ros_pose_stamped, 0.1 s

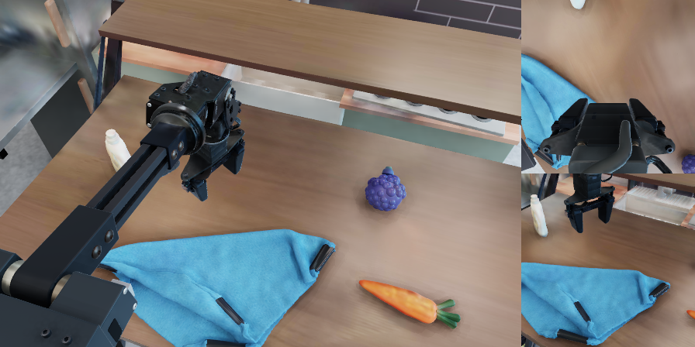R 320 44 101, 6 7 -100, 93 -36 3, 52. Camera 14 -137 556, 57 22 -79, 36 -93 0
pose: {position: {x: 0.3203, y: 0.0440, z: 0.1008}, orientation: {x: -0.823, y: -0.566, z: -0.043, w: 0.015}}
gripper: {position: 0.0525}

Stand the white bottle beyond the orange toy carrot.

pose: {position: {x: 0.3225, y: 0.0825, z: 0.1082}, orientation: {x: -0.828, y: -0.558, z: -0.048, w: 0.023}}
gripper: {position: 0.0530}
